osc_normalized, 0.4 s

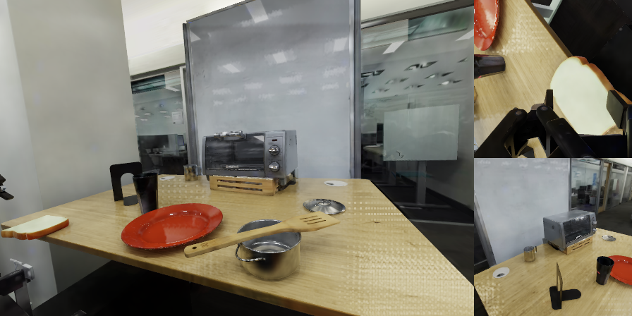R 226 337 97, 44 -58 -68, -51 47 -72, 59. Camera 86 -478 250, 87 47 -13, 47 -88 -7

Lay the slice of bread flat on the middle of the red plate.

[-0.058, 0.009, -0.172, -0.285, -0.098, 0.216, -0.34]
